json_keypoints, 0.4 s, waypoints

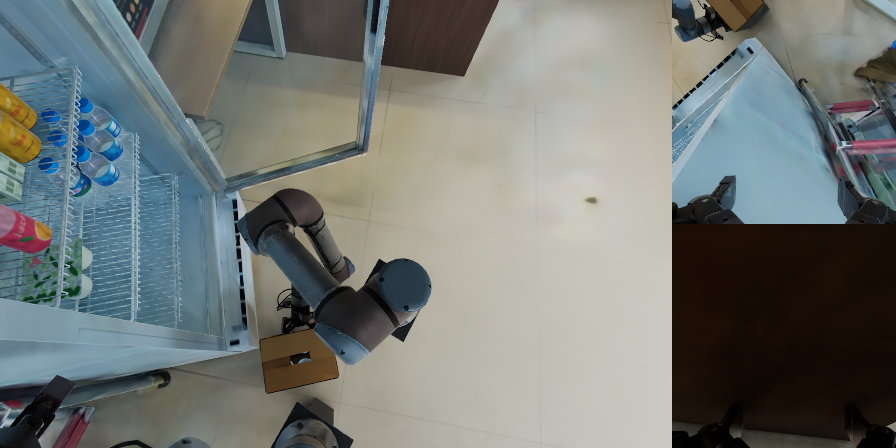R 222 1 65, -33 67 -67, 70 64 31, 88. L 366 276 1068, 47 2 -88, -1 100 1, 88. Camera 50 -8 1630, 18 -30 -94, -86 -51 0
{"right": {"points": [261.0, -79.1, 144.6, 184.3, -33.4, 48.1, 259.7, 35.9, 81.0]}, "left": {"points": [309.1, 274.3, 1173.1, 365.2, 330.1, 1068.1, 366.7, 222.5, 1066.9]}}

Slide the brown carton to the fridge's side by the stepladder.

{"right": {"points": [253.5, -72.2, 144.9, 175.4, -26.6, 49.4, 250.7, 43.2, 81.8]}}
